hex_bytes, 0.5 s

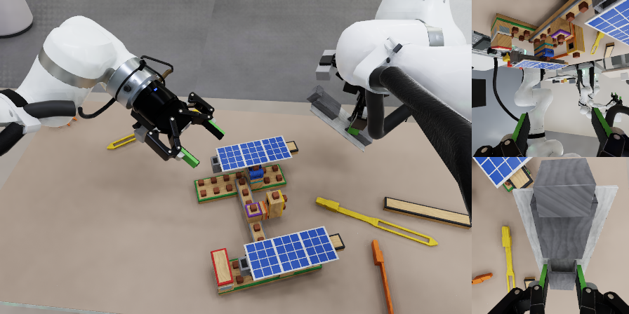R 274 576 575, -3 100 8, 35 -6 94, 39. L -51 518 444, 76 45 -48, 53 0 85, 83. Camera 738, 0 77 64, 100 0 0

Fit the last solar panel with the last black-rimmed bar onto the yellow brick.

9226C971C706BBD5B7FFF84080285B7F77478040EF
